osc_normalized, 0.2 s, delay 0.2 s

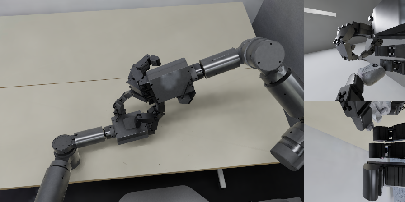R 493 4 270, 86 23 -46, 9 -95 -30, 8, tips -60 -80 124, -61 -98 123, -33 -102 108, -6 -90 65. L 468 30 187, 56 -7 83, -24 -97 9, 44, tips -57 84 127, -68 144 127, -38 150 126, -11 105 32. Camera 58 47 887, 48 -6 -88, -12 -99 0

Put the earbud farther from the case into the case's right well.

[-0.001, 0.006, -0.007, 0.000, 0.000, 0.000, 0.88, 0.000, 0.000, 0.000, 0.000, 0.000, 0.000, -0.001, -0.004, 0.006, 0.000, 0.000, 0.000, 0.000, -0.010, -0.002, 0.000, 0.000, 0.000, 0.34, 0.000, 0.000, 0.000, 0.000, 0.000, 0.000, 0.000, 0.000, 0.000, 0.000, 0.000, 0.000]
